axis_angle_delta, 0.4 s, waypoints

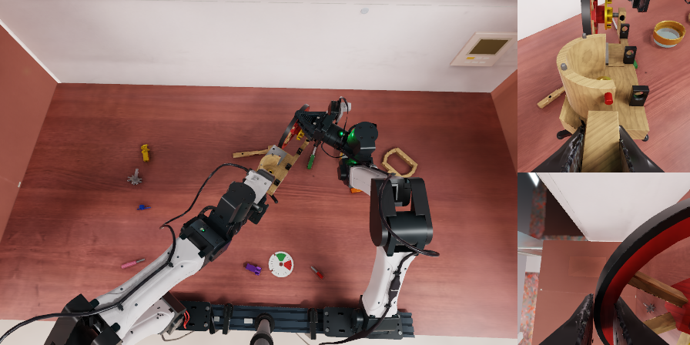R 517 -72 201, 50 86 7, 3 6 -100, 14. L 314 30 182, 72 -38 -58, -53 -84 -10, 20. Camera 47 17 934, 38 2 -93, 4 -100 -1

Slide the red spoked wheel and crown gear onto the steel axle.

right position: -1.1 -2.2 1.0; rotation: -0.35 -0.90 -0.27 2.4; gripper: 0.0
left position: 0.3 -0.1 0.5; rotation: -0.11 -0.98 -0.19 0.9; gripper: 0.0
